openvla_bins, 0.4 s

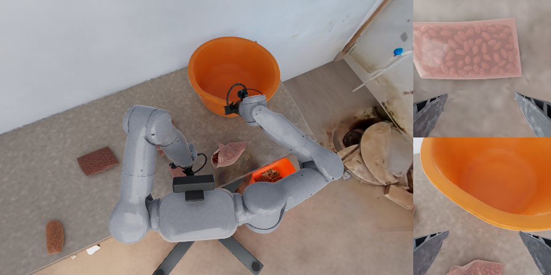R 135 -138 1025, -12 -18 98, 97 -21 9, 82. L -94 151 1179, 0 35 94, -34 -88 33, 82. Camera 1209, -1 -35 -94

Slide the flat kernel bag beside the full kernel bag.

128 128 128 128 128 128 254 130 132 137 128 129 128 255
